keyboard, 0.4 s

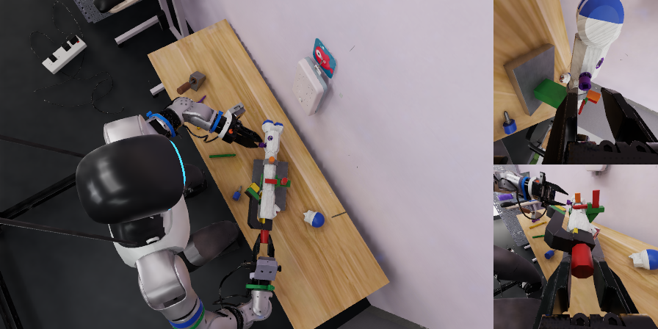R 47 963 68, 8 15 98, 99 7 -9, 22. L 28 939 327, 88 32 -35, 39 -91 15, 27. Camera 1067, 0 96 27, 100 0 0

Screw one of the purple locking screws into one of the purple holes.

R> x22 L> d9 f6 s2 x1
